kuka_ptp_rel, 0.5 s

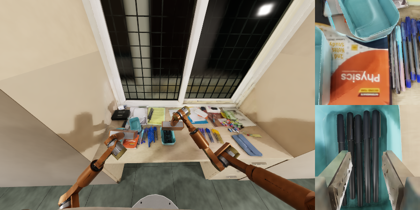R joints 149 -94 -108 -84 9 108 37, 612 -109 100, 35 1 -94, 2 -100 0, 22. L joints 61 105 -56 -113 29 99 -39, 554 212 147, 67 0 -74, -3 -100 -3, 84. Base. Camera 161 -3 737, 78 1 -63, 2 -100 1

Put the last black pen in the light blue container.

R: PTP_REL {A1 4.91, A2 -1.22, A3 2.36, A4 -8.54, A5 0.12, A6 13.50, A7 0.06}
R: GRIP(84.0)
